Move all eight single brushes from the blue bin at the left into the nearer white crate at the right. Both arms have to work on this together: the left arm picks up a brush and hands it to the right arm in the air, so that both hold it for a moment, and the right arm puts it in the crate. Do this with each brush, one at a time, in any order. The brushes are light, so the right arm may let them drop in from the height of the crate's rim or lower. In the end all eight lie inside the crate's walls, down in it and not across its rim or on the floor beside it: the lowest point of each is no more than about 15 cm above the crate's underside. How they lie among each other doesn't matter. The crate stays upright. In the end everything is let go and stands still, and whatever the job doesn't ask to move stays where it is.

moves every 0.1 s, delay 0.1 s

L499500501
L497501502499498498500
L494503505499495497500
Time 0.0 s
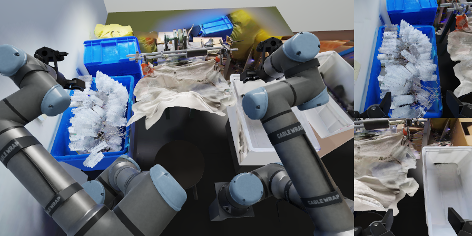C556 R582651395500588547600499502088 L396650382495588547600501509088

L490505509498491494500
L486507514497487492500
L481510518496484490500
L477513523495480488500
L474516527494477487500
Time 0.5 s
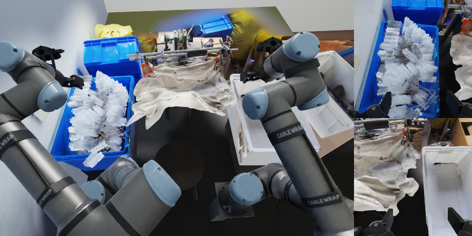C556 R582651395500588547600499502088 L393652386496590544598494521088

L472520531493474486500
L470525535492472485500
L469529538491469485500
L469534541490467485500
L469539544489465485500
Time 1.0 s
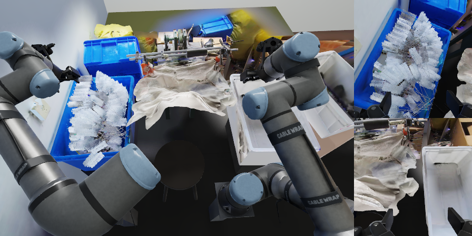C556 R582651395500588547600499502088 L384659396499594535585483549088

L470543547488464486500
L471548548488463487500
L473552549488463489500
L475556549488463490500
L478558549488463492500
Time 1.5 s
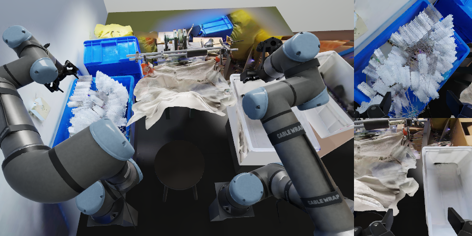C556 R582651395500588547600499502088 L376673410501597522558481579088

L481560548488464493500
L484561546488465494500
L487561543489467496500
L490560540489469497500
L492557536490471498500
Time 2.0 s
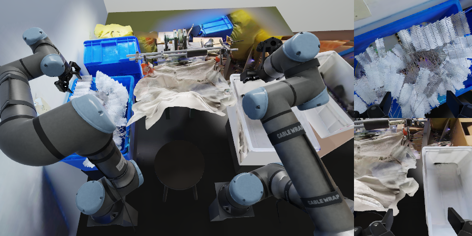C556 R582651395500588547600499502088 L371691424502599510524490596088

L494553533491474499500
L496548528492477500500
L497542524494481500500
L498534519495485500500
L499525514496489500500
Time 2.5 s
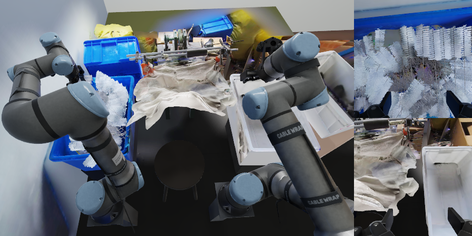C556 R582651395500588547600499502088 L370706432501600502500498600088

L500516509498493500500
L500509505499496500500
L500504503
L500502502
hold
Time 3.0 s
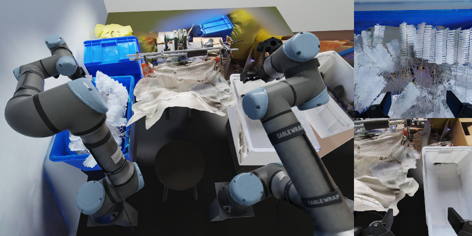C556 R582651395500588547600499502088 L370710434501600500494500600088

hold
hold
L496504502500500500460
L493508504500501500460
L490512505500501500460
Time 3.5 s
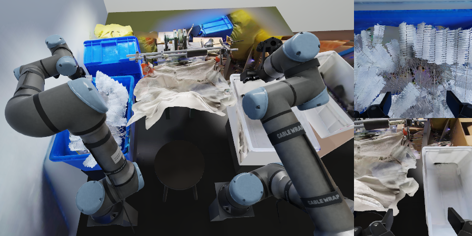C556 R582651395500588547600499502088 L370711435501600500494500600088

L487514506
L487517506500502500460
L488518506500502500460
L490520505500503500468
L492521503500502500467
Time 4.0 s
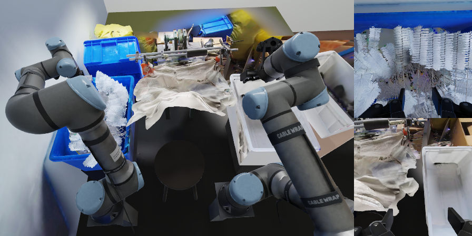C556 R582651395500588547600499502088 L366715437501600500495500600035

L494522502500502500479
L496524500499502500495
L497524499
L498525499499502500500
L499525499500502500500
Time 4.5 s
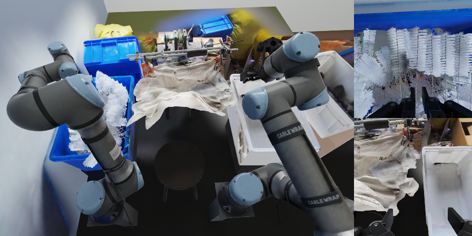C556 R582651395500588547600499502088 L365722438500600500497500600015

L500525499500503500500
L500525499
L500525498
L500523498
L500521498
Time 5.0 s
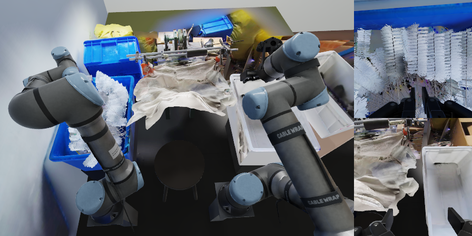C556 R582651395500588547600499502088 L365729438500600500500500600015

L500517498
L500514499
L500511499500501500485
L500508499500501500485
L500505499500501500485
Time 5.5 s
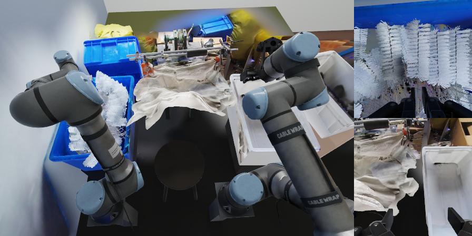C556 R582651395500588547600499502088 L365733438500600500500500600015

L500503498
L500502498
L500502498
L500499498
L500495498
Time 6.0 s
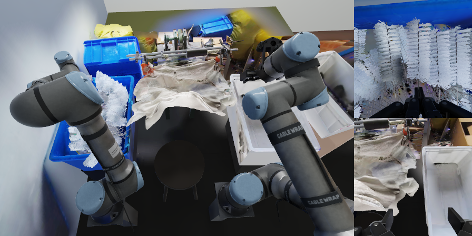C556 R582651395500588547600499502088 L365734438500600501501499600003

L500490498
L500484498
L500479499
L499475500
L499474500
L499473500
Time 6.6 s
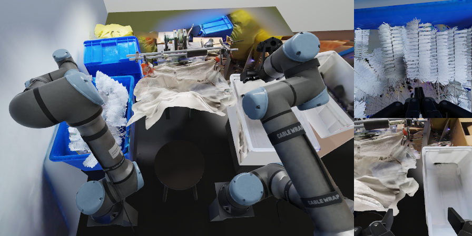C556 R582651395500588547600499502088 L365729437500600500501500600003

L499473500
L500473500
L500479500
L500485500
L500490500
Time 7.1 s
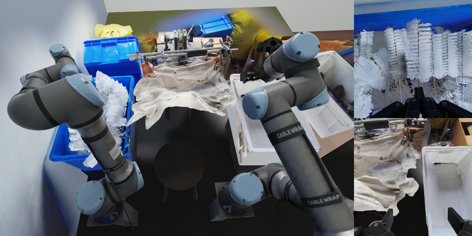C556 R582651395500588547600499502088 L365723438500600500501500600003

L500494500
L500496500
L500498500
hold
hold
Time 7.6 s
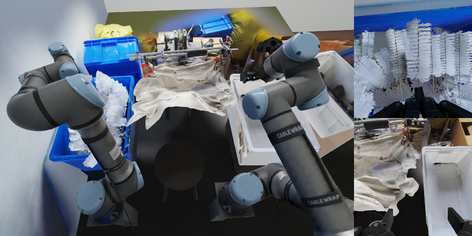C556 R582651395500588547600499502088 L365721438500600500501500600003

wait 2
R497499501500498500500
R487498504499493500500
R472496508498485500500
R454492512498475501500
R436489515498466501500
R420486517498457502500
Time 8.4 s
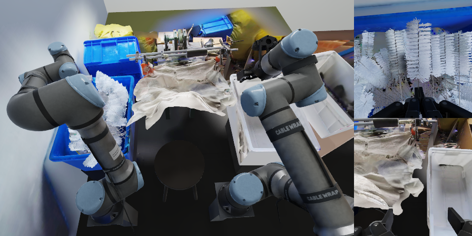C556 R575650397493589545599499516088 L365721438500600500501500600003

R407483517499451503500
R398480516500446504500
R393478514502443505500
R392477510504443506500
R395477507506445507500
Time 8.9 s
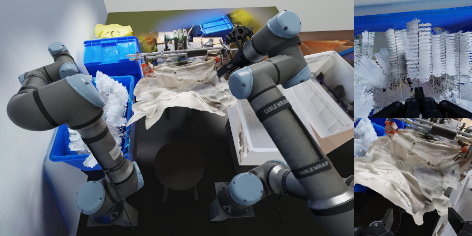C556 R546644403468588534576503565088 L365721438500600500501500600003

R402477503507449508500
R413479501507455508500
R428482499507462507500
R447486499506472506500
R465491499504482504500
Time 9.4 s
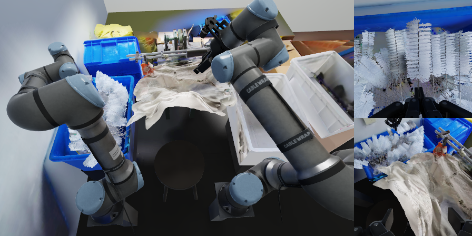C556 R520638405448583520537501593088 L365721438500600500501500600003

R480494499502489502500
R489497500501495501500
R495498500
R497499500
hold
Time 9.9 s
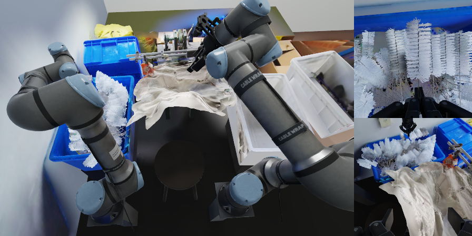C556 R515637405445582517529500596088 L365721437500600500501500600003

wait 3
L510494504
L538479516501502498497
L583456529502505496497
L636428538503508493497
L621435531502507494497
L593449521502505495497
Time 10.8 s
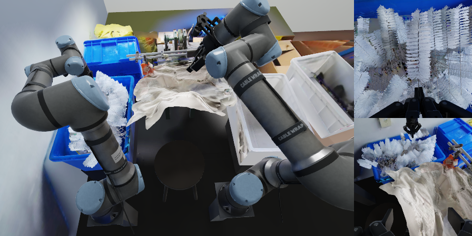C556 R515637405445582517529500596088 L386710444504600501505498600003

L624434514501507493497
L597449508501505495497
L649422498501508492497
L620437494501506494497
L592451493500505495497
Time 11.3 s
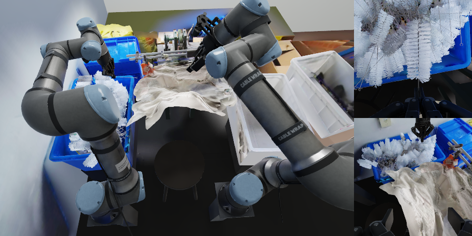C556 R515637405445582516529500596088 L421693447511599502512497599003

L626432476500507493497
L599446478499506495497
L643421454498508492497
L613437460499507494497
L584452467499505495497
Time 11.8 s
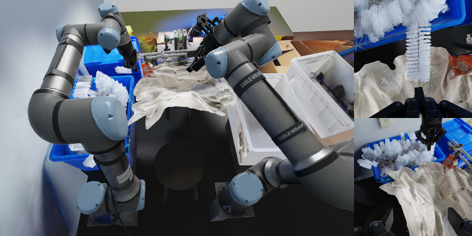C556 R515637405445582516529500596088 L456674438517599499519498598003

L603439447498506494497
L578453457498505496497
L600439436497506494497
L576452448498505496497
L579449439497505495497
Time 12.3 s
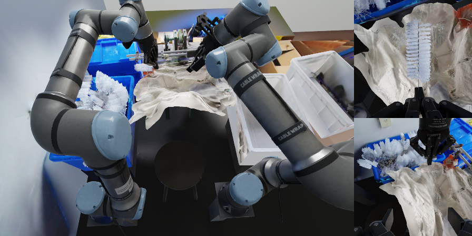C556 R515637405445582516529500596088 L483659423522597496524499597003

L565456445498505496497
L547467458498503497497
L530478472499502498497
L516487484
L508493492
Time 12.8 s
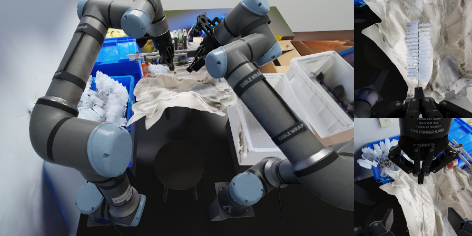C556 R515637405445582516529500596088 L498649410525597493528500596003

L504496496
L502497498
L501498499
hold
hold
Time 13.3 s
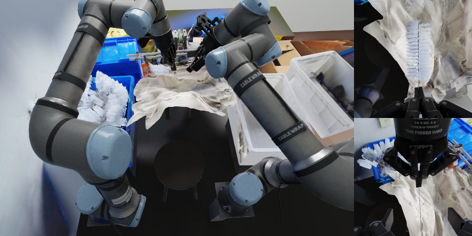C556 R515637405445582516529500596088 L499648409525596493528500596003

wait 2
L498494500
L496489500
L495484500
L494481501
L494483501
L495486502
L497491502
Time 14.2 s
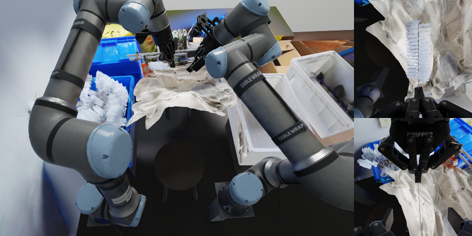C556 R515637405445582516529500596088 L498642409525596493528500596003

L498496501
L499499501
hold
hold
hold
L499501501
L499501501
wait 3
R500501500500500500460
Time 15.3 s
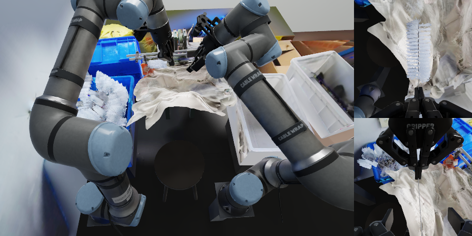C556 R515637405445582516529500596088 L497641409525596493528500596003

R500501500500500500460
R500501500500500500460
hold
R500501500500500500460
R500501500500500500460
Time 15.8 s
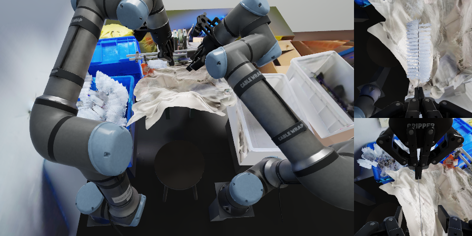C556 R515637405445582517529500596048 L497641410525596493528500596003

R500500500500500500460
R500500500500500500460
R500500500500500500460
R500500500500500500473
R500500500500500500488
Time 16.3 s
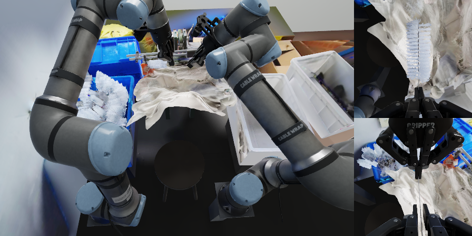C556 R515637405445582517529500596008 L497641410525596493528500596003

R500500500500500500493
hold
hold
L500500500500500500514
L500499500500500500512
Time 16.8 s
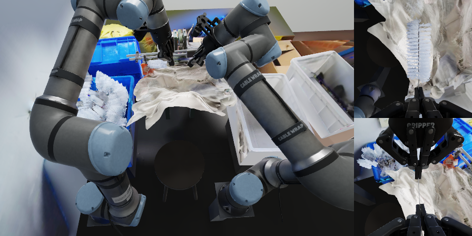C556 R515637405445582517529500596004 L497641410525596493528500596003

L499494501500500500512
L497488501500500500512
L496483501
L495480502
L496484501
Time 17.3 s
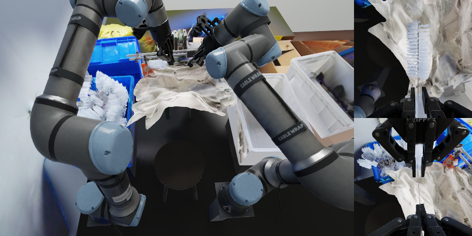C556 R515637405445582517529500596004 L496638410525597493528500596015

L497489501
L498494500
L499497500
hold
hold
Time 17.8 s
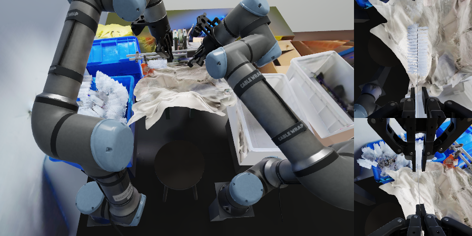C556 R515637405445582516529500596004 L496635410525597493528500596015

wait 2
R501502503
R506508513500501501497
R515518528499503502497
R527531547499506503497
R543546565498508504497
R563560579499511505497
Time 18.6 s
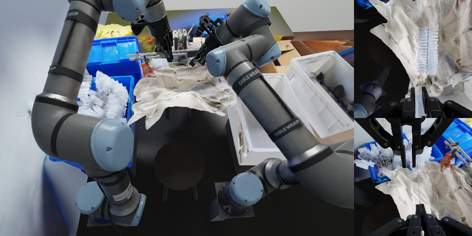C556 R519642412444581518532501595004 L496635410525596493528500596015

R584573589499513507497
R572560570499511506497
R590569570500512507497
R611578567501514508497
R593564552501511506497
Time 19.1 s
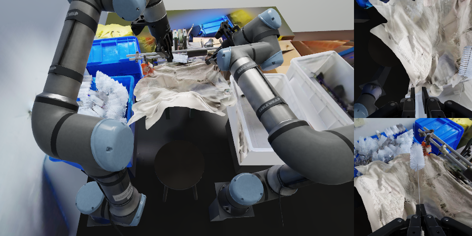C556 R543661435442577524543504590004 L496635410525596493528500596015

R616575549502514508497
R588556533502510506497
R613569529503513507497
R587553519503510506497
R614568513504513507497
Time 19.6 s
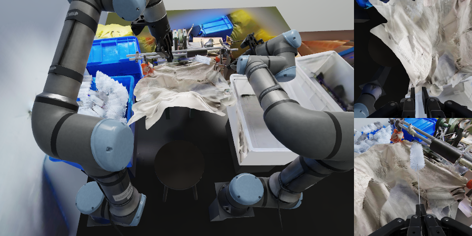C556 R574680447440572534554505584004 L496635410525596493528500596015

R588553507503510505497
R613566499505513507497
R587551496504510505497
R609563485506513506497
R624572471508516507497
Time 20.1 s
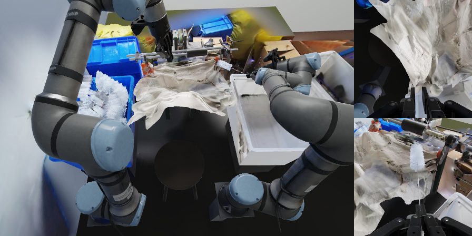C556 R604697447440567544563505578004 L496635410525596493528500596015

R602560473506513505497
R609564461508515506497
R607564452508515505497
R583550459507512504497
R581550453507512504497
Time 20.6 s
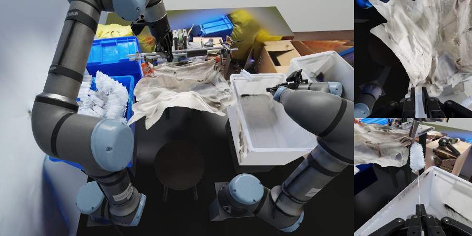C556 R637716436445559558574502567004 L496635410525597493528500596015

R572546452507511503497
R564542454506511503497
R550534461505509502497
R533523473504506501497
R519514483502503501497
